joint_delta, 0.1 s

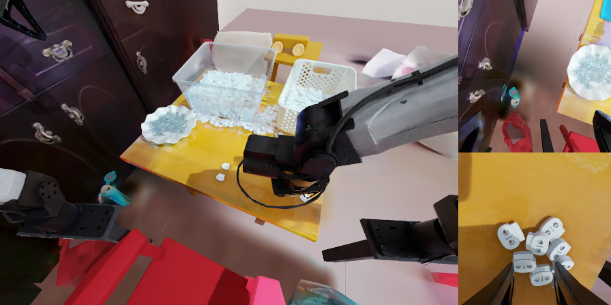R joints 77 104 61 -52 17 71, 113 -138 28, 27 -16 -95, 8 -98 18, 37. L joints 13 78 98 -84 5 12, 277 450 313, 45 1 -89, 0 -100 -1, 98. Camera -80 -1 425, 59 6 -81, 6 -100 -2

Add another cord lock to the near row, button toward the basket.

R496518505523484490501
